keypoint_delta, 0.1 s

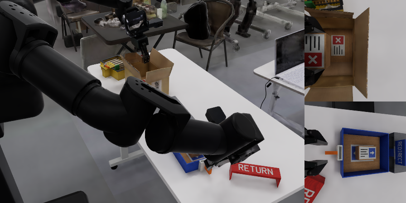R 199 688 651, -15 90 40, 93 0 37, 33. L -48 589 1245, 14 99 9, 49 1 -87, 66. Camera 761, 0 56 83, 100 0 0

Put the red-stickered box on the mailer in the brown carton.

R500500500505500502496500499 L499512511494499516511499485
